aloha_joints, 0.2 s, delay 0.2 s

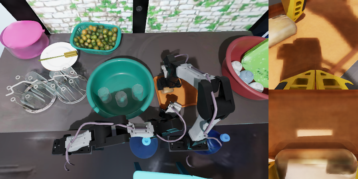R joints 14 107 68 -48 0 6, 327 -231 21, 4 1 -100, 14 -99 -1, 75. L joints -82 139 88 17 -44 -26, 198 -247 28, 78 -48 -40, -53 -85 1, 0. Camera -24 -17 823, 39 -1 -92, -3 -100 0
[-1.429, 2.432, 1.539, 0.292, -0.774, -0.460, 0.00, 0.237, 1.875, 1.186, -0.842, 0.005, 0.098, 0.79]

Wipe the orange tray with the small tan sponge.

[-1.430, 2.460, 1.517, 0.269, -0.750, -0.467, 0.00, 0.232, 2.042, 1.428, -0.906, 0.013, 0.092, 0.36]
